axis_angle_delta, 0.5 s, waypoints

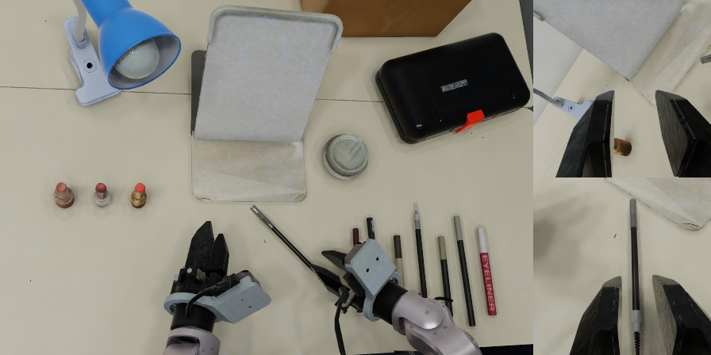R 276 -73 53, 54 58 -61, 72 -69 -1, 22. L 300 89 106, 94 -24 -24, -34 -59 -73, 30. Camera 142 206 874, 29 -23 -93, -2 -97 23

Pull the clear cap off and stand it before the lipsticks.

right position: 1.6 1.8 -4.3; rotation: 0.21 0.29 -0.93 1.1; gripper: 2.4
left position: 0.0 0.0 0.0; gripper: 2.8
